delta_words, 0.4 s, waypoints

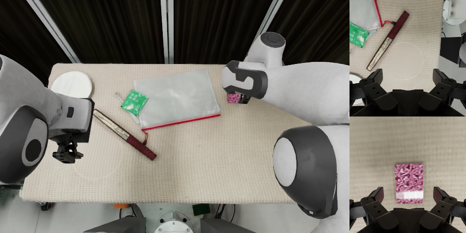R 280 819 426, 0 100 1, -5 1 -100, 85. L -248 566 154, 3 100 0, -1 0 -100, 85. Camera 864, 0 93 36, 100 0 0

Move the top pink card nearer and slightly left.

R down 43 near 2 ccw 1
